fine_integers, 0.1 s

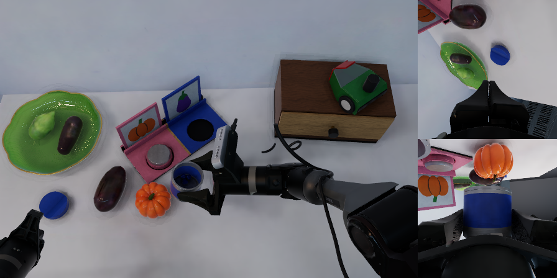R 319 59 129, 14 95 -28, -98 17 8, 66. L 192 322 195, 64 11 -76, -72 43 -54, 0. Camera 3 2 855, 49 1 -87, -1 -100 -2
31884,5906,12903,-12346,15553,10170,6591,19243,32229,19463,-13621,20643,-3648,0

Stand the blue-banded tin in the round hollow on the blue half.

39295,6378,13726,-9820,16632,10446,4932,19243,32243,19444,-13620,20648,-3642,0
